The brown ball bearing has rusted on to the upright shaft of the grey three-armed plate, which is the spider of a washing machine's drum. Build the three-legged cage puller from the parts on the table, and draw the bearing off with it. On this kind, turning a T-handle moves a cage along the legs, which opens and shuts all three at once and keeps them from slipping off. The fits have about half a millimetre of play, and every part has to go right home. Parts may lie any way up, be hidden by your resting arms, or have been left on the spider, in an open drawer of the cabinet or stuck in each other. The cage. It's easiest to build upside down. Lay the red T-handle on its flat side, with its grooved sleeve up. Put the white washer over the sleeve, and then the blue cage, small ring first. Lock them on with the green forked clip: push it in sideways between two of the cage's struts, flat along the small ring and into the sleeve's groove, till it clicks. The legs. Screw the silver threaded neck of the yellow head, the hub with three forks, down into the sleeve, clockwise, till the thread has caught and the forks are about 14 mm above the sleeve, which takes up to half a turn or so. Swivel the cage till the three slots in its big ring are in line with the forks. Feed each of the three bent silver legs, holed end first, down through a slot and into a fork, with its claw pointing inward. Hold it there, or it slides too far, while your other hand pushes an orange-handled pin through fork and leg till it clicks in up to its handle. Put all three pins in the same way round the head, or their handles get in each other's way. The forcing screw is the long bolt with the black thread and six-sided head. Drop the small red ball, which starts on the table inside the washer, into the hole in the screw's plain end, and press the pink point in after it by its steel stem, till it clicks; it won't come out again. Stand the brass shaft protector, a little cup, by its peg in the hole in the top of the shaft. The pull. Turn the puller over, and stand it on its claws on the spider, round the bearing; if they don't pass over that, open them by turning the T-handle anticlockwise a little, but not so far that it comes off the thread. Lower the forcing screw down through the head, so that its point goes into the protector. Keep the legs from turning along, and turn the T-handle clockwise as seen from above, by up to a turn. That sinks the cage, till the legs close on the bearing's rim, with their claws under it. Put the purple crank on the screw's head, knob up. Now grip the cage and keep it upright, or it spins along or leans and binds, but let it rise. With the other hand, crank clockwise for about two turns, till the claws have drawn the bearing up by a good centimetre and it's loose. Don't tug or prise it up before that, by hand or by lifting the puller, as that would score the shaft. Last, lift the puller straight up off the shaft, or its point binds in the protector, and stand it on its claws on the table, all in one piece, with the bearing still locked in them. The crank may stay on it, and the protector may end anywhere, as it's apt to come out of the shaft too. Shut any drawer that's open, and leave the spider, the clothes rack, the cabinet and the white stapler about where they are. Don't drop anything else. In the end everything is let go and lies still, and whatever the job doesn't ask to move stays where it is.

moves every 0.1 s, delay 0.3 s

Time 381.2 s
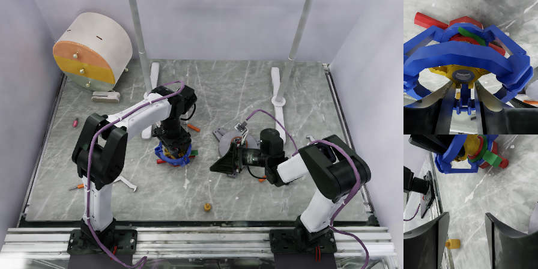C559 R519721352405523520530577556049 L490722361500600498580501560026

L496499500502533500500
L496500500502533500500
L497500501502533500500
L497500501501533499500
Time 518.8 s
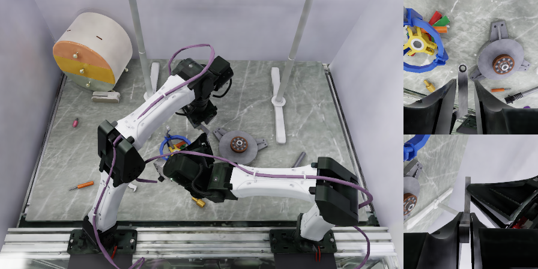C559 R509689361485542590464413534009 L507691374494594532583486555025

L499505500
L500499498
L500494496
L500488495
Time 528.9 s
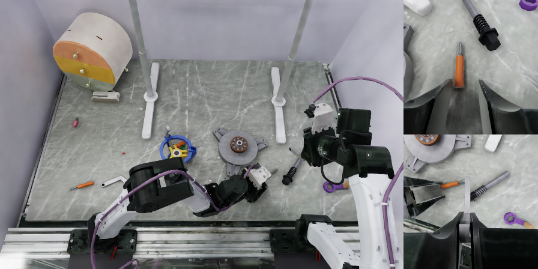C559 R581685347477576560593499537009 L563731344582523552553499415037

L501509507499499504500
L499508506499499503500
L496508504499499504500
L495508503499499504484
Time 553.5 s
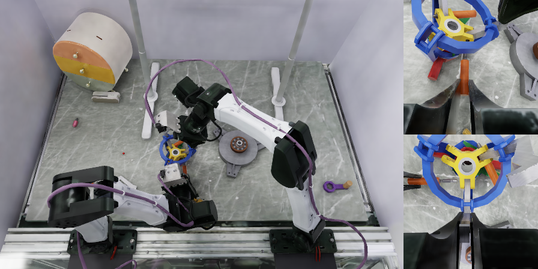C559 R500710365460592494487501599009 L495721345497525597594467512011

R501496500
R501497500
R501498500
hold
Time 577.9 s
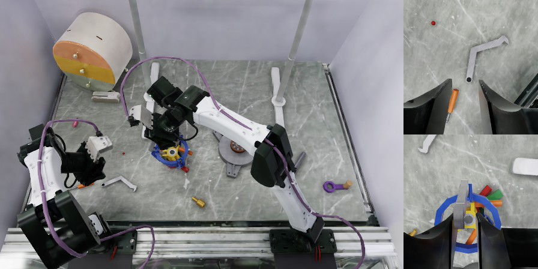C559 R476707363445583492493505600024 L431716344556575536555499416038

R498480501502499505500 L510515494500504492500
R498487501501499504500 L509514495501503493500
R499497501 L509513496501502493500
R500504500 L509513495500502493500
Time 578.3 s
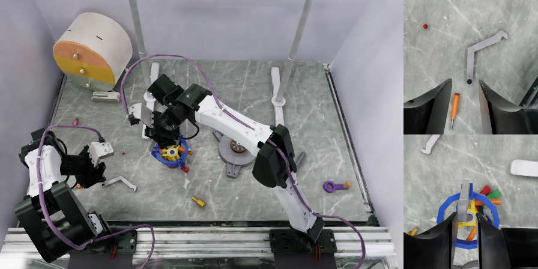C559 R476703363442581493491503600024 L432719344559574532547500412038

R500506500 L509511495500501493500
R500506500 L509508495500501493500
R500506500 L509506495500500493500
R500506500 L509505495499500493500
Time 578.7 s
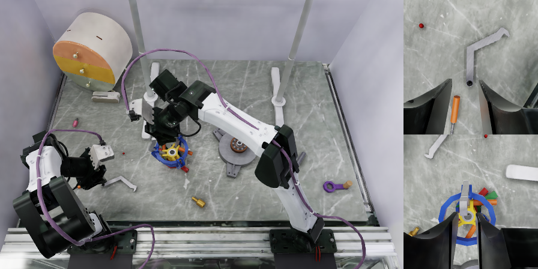C559 R475699363440579493490501600024 L432722344560574531545501411038

R500506500 L510504494499500493500
R500506500 L511504494499500492500
R500506500 L511504494499500492500
R500506500 L509503494499500493500
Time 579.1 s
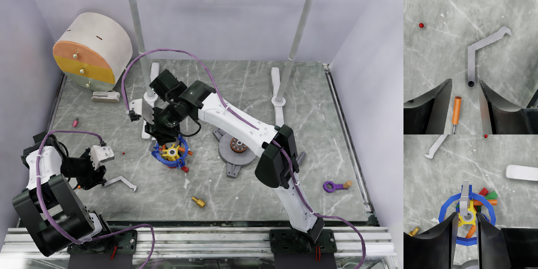C559 R475699363440579493490501600024 L431723344560574531544502410038

R499505500 L507501496499500495500
R499504501 L504499498
R499502501 L503499499
R499502501 L502500498
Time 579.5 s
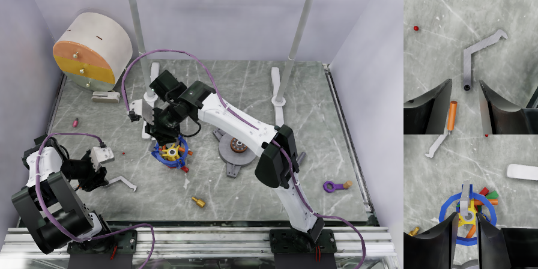C559 R476700363440580493490502600024 L433724343563571531544500410038

R499502501 L501500497
R499502501 L501500497
R499502501 L501500498
R499502501 L500501499
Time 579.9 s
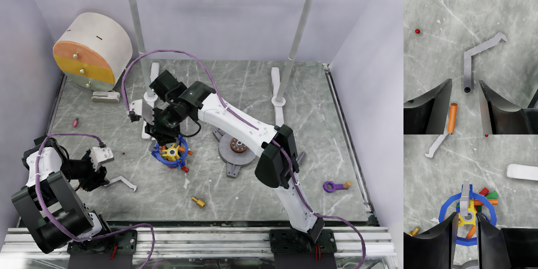C559 R475700363440580493490502600024 L434724343565570531544500410038

R499502501
hold
hold
R500498500
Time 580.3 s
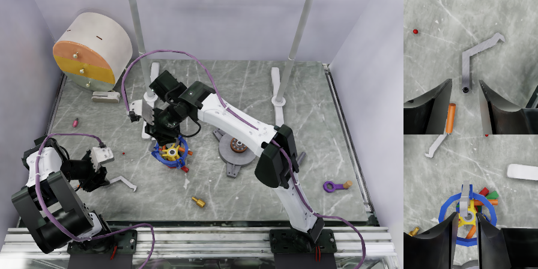C559 R475701363440580493490502600024 L434724343565569531544499410038

R500497500
R500497500
R500498500
R500498500
R500498500
R500498500
R500498500 L499509500
R500498500 L498517499
L498520500
L495518503502499502500
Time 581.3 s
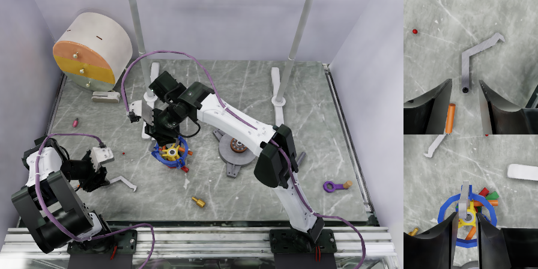C559 R475701363440580492490502600024 L434724343565569531544498410038

L493515507504499504500
L493513507504499504500
L493512507503500503500
L494511506502500503500
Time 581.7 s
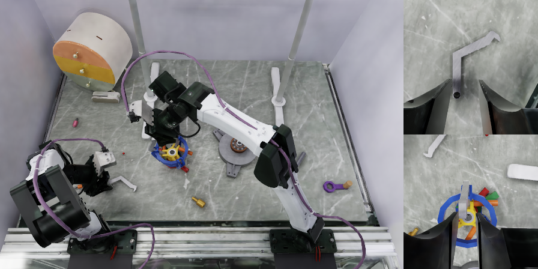C559 R475701363440580492490502600024 L436730340567569528544494410038

L494507505502500503500
L495507504502500503500
L495507504502500503500
L495508504502500502500
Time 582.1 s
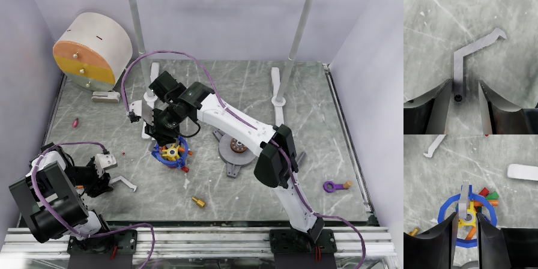C559 R475701363440580492490502600024 L435733341566569529544495410038

L495506503
L495503504502500502500
L495503504502500503484
L495503504502500503484
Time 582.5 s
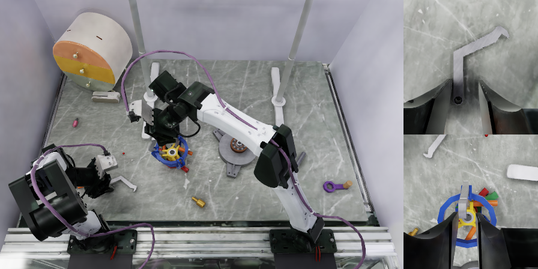C559 R475701363440580493490502600024 L435735341566569529544496410038

L495503502501500503489
L497502500
L497502499
L497502499
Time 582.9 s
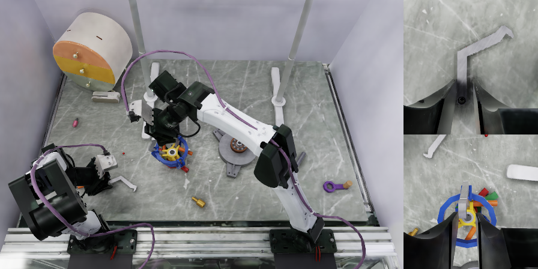C559 R475701363440580493490502600024 L435735342566569531544498410023

L497502499
L498502499
L498502499499500501477
L498502499499500501477
L498502498499500501487
L498501498499500501488
L498501498499500501488
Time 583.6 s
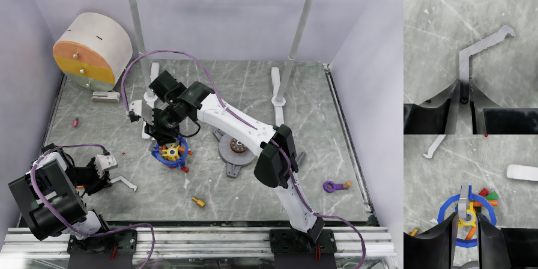C559 R475701363440580493490502600024 L434735343565569531544499410013

L499501498
L499501498
L499501498
L499501498
L499501498
L499501498
L499501498
L499501498
L499501498
R513498498 L499495499
R526496495 L500489499
R540494493 L500476500
R545488496 L499463501
R532486500503499504500 L500461503
R531490499502498504500 L503468504503500498490
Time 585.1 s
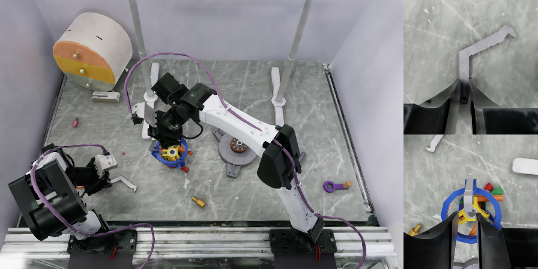C559 R482702361443582491491505599024 L434735342564570530544498410013

R531496495501497503500 L507480501501500495490
R538501491499497502500 L508486500501500495490
R542498491499498502500 L507486503502499495490
R542494491500497503500 L506487505503499496490
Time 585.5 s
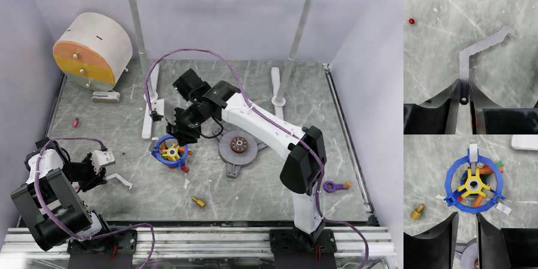C559 R492697361442581495493501600024 L432728342561573530544500410013

R542494490500497503500 L505487506503499496490
R543497488499496502500 L510482508502500496490
R544501486497496501500 L515478510501501496490
R545503485496496501500 L520477510499501496490
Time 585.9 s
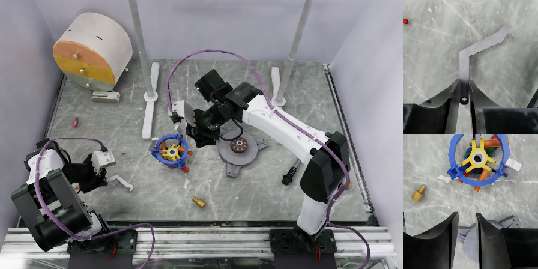C559 R506695360442581496494500600024 L433728341562573529544498410013

R545503483495496500500 L524478508497501495490
R546503482495496500500 L525479507496500494490
R545502481495495500500 L524479507495499494490
R529504484501493505521 L526476508494499494490
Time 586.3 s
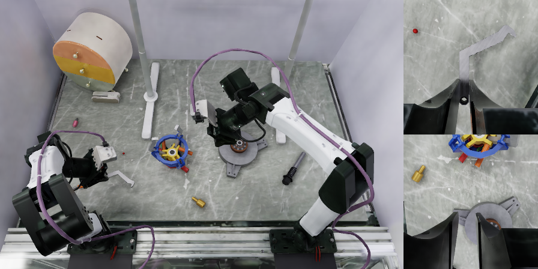C559 R520691358440580499495498600024 L435723344562573528542499409013

R513505487507490510521 L529474509494500494490
R498506489512488515515 L531472510493500495490
R490503497517487518500 L532472509493500495490
R487500504520488520500 L532473509492500495490
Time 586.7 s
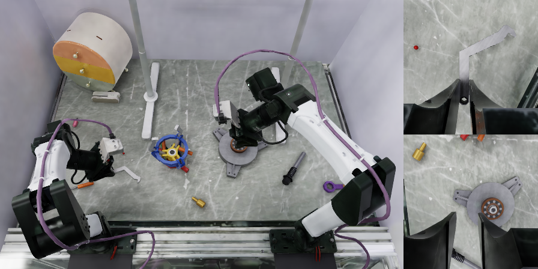C559 R533689356440580500494495600037 L441717346564573523540494408013

R486498508521489521500 L532475509491499495490
R485498509521489521500 L532477509490499495490
R485497509522488521500 L533479509489500495490
R484496509523488521500 L533480509489500495490
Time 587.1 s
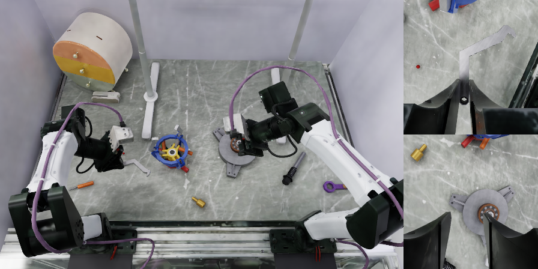C559 R534690353430571506487479597044 L450709348567573517536488408013

R485495508523488521500 L534480510489500496490
R485494507523488521500 L534482510489500496490
R486492507524487521500 L535482510489501496490
R486492506524487521500 L534485510490501496490
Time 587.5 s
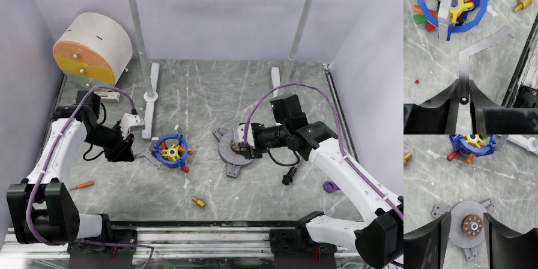C559 R532690355418556513485457589044 L459702351569572509534480408013

R487491505525487521500 L534486510490501496490
R488490504525487521500 L535488509490501495490
R489489504526488521500 L535488509490501495490
R481490504521489517500 L536490509490502495490
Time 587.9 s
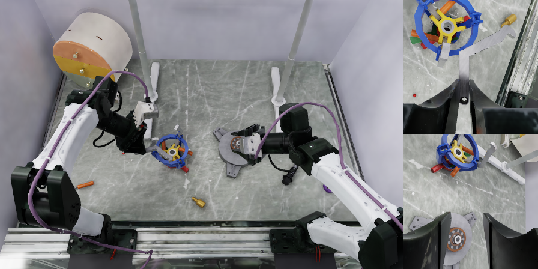C559 R530689356409538516488437577044 L468697354570572501531472409013

R472492503517491514500 L536490509491502495490
R476494502510493509500 L537491509491502494490
R483499498505495506500 L538492509490502494490
R494501499502499503500 L541493510489503494490
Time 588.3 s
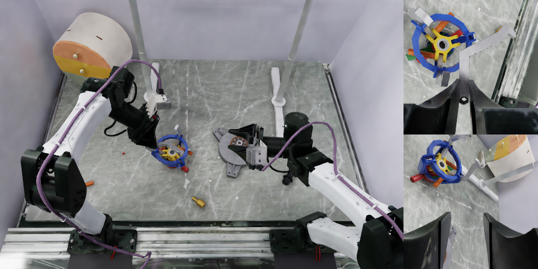C559 R527687359403519515494421561044 L476694357570571494529464411013

R498505498 L543494510489503494490
R499510498 L533496506492502495490
R500512498 L530497503492502495490
R500511498 L528496503492502495490
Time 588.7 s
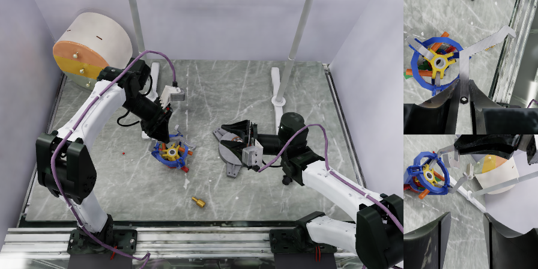C559 R522684359401512512496416553044 L486692361571569486525457414013

R499509499 L530496506493502494490
R499505499 L525498503494502495490
R499502500 L522499501494502495490
L520497501495502495490
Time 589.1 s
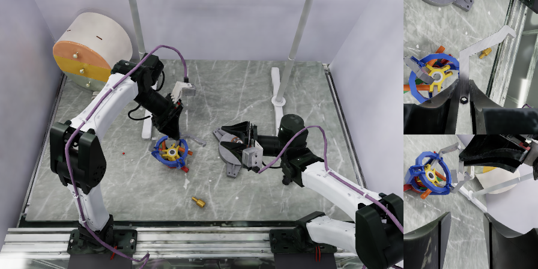C559 R522685359401512512497416555044 L493691363572567481523451416013

L521497503496502495490
L520499502495502496490
L520499501495502496490
L519499501495502496490
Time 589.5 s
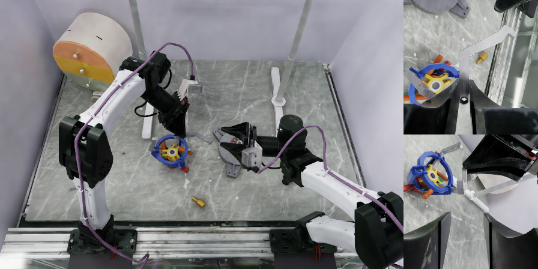C559 R522686359401512512496417555044 L497691364573565478522447418013

L519499500496502495490
L517498500496502496490
L514498499497502496490
L512498499498501496490
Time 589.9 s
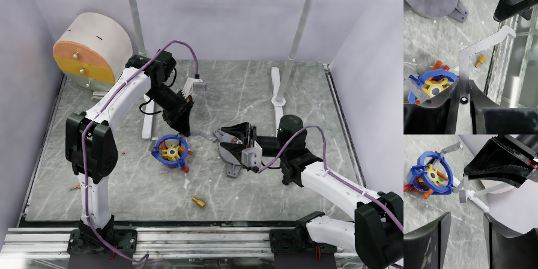C559 R522686359401512512496417555044 L500691366573564475521445419013

L511499498498501496490
L510499498498501496490
L510500498498501496490
L509500498499501497490
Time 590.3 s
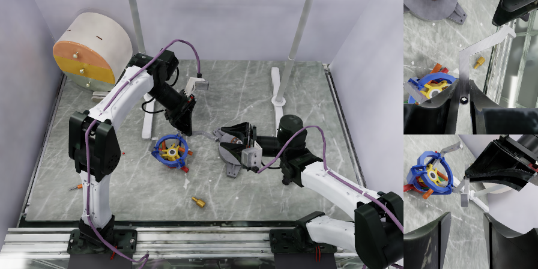C559 R522686359401512512496417555044 L501691366573563474520444420013

L507501500
L505502502
L502503503
L500502503
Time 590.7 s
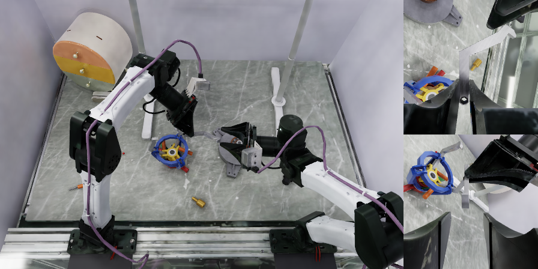C559 R522686359401512512496417555044 L503690365574561472518442421013

L500502502
L499501500
hold
hold
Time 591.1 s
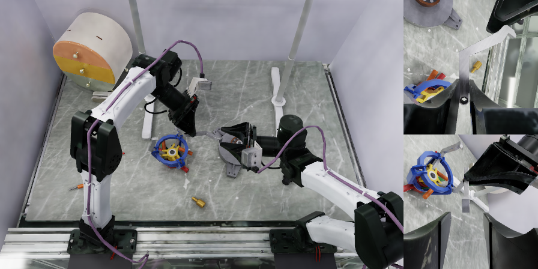C559 R522686359401512512496417555044 L504691365575561472518442420013

hold
hold
hold
hold
hold
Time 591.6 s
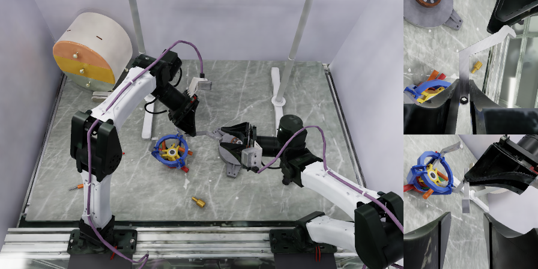C559 R522686359401512512496417555044 L504691365575561472518442420013

hold
R494503503499499500500
R489505506498499499500
R490504506
R489496507
R489490507503500502500
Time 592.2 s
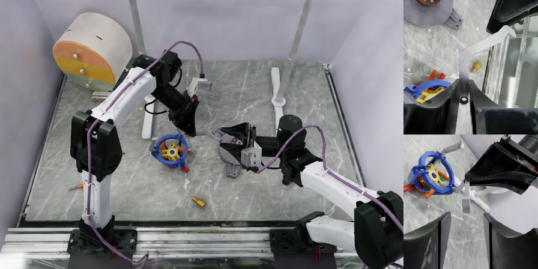C559 R522688359401513511495418557044 L504691365575561472518442421013

R487489507503500502500
R490489507503500502500
R491488507503501502500
R491488506503501503500
